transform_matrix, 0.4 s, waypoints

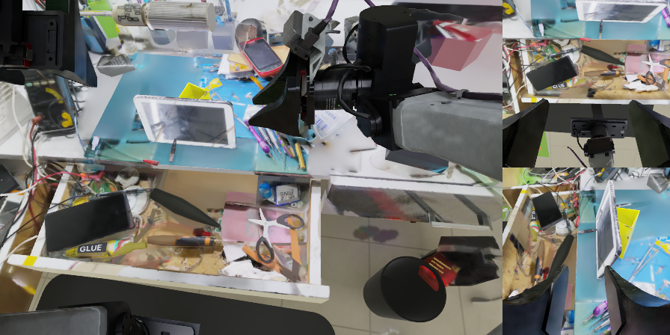R 357 61 159, -2 99 -12, 100 1 -6, 39. L 273 277 316, 48 1 -88, 2 -100 0, 87. Camera 52 4 566, 44 12 -89, 13 -99 -7
right matrix: 0.063 0.998 -0.019 0.357 0.117 0.011 0.993 0.061 0.991 -0.065 -0.116 0.159; gripper: 0.039
left matrix: 0.875 0.023 0.483 0.273 0.019 -1.000 0.012 0.277 0.483 -0.001 -0.875 0.316; gripper: 0.087

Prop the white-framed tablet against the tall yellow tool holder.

right matrix: 0.103 0.995 -0.007 0.352 0.150 -0.008 0.989 0.054 0.983 -0.103 -0.150 0.153; gripper: 0.040
